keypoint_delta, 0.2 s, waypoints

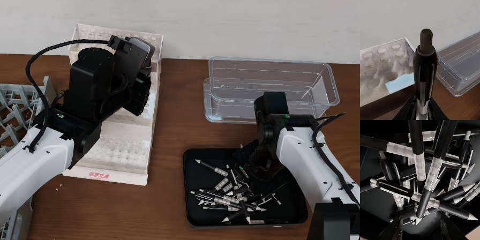R 215 786 358, -8 99 8, 57 11 -81, 32. L -11 622 506, 50 35 79, 84 2 -54, 9. Camera 879, 8 84 54, 100 -9 0

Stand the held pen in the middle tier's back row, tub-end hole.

R502501513505500506485499485 L502529504492502504508502494
